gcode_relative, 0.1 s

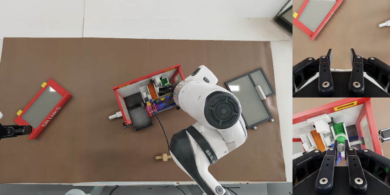R 581 -90 273, 33 12 -93, 10 -99 -9, 14. L 421 419 341, 0 1 -100, 6 -100 0, 41. Camera 451 20 890, 14 -2 -99, 0 -100 2

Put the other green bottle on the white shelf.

T1 G91 G1 X0.8 Y0.7 Z-2.1 A0.0 B-0.2 C-0.1 S0.3
